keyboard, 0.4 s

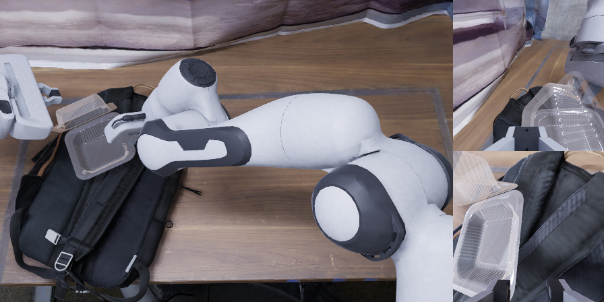R -181 1010 564, -46 89 2, 82 42 39, 30. L -359 923 618, 74 57 36, 44 0 -90, 0. Camera 1136, 0 88 47, 100 0 0

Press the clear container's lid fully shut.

R> d12 r5 s6 x1 L> d7 r1 w3
